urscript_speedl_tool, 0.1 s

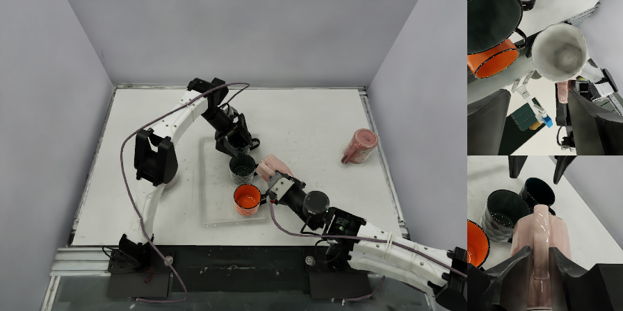R 118 760 384, -59 14 79, 62 -54 56, 15. L 24 778 491, 65 68 -33, 76 -58 30, 60. Camera 962, -1 86 51, 100 1 0

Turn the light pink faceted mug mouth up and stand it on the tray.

speedl(in_tool([0.041, 0.003, 0.005, -0.09, 0.27, -0.06]), a=5) # right
rq_move(255) # right
speedl(in_tool([0.002, 0.008, 0.002, -0.12, -0.11, 0.02]), a=5) # left
rq_move(69) # left
